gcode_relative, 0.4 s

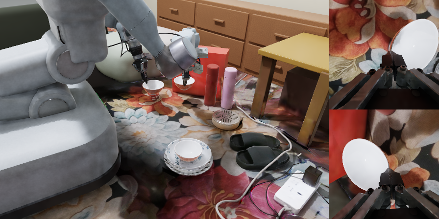R 498 74 140, 18 33 -93, -46 -80 -38, 2. L 336 195 144, 13 -35 -93, 31 -87 37, 2. Camera -196 -949 758, 42 74 -53, 87 -49 0

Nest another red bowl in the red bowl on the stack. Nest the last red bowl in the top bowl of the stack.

T1 G91 G1 X-0.7 Y-1.8 Z-0.5 A-0.1 B0.1 C0.0 S0.0
T2 G91 G1 X0.6 Y0.3 Z0.6 A0.0 B0.1 C0.0 S0.0
